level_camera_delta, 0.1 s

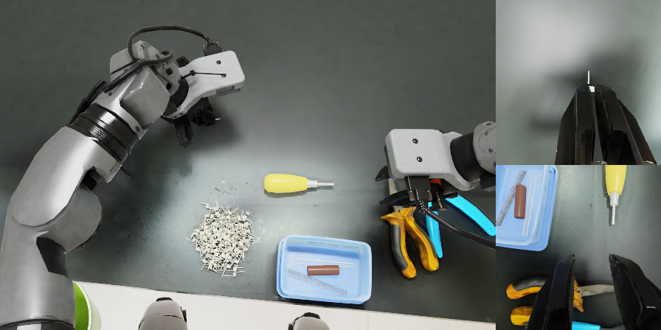R 167 550 176, -57 82 -4, -6 1 100, 26. L -55 619 303, 39 91 9, 28 -3 -96, 4. Camera 633, 0 94 35, 100 0 0

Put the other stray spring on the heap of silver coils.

R500500500500500500501 L505467478502512499496
